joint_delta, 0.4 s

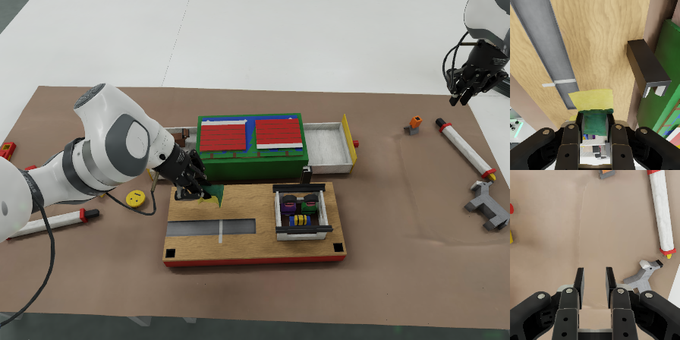R joints -11 12 2 -88 0 101 -12, 625 -495 263, 0 0 -100, 8 -100 0, 25. L joints 3 -15 -31 -141 -48 131 -80, 413 124 139, 0 -49 -87, 100 -4 2, 26. Camera -2 -10 827, 57 2 -82, 4 -100 0

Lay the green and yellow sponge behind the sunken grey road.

R500500500500500500500501 L485585457524488601440474
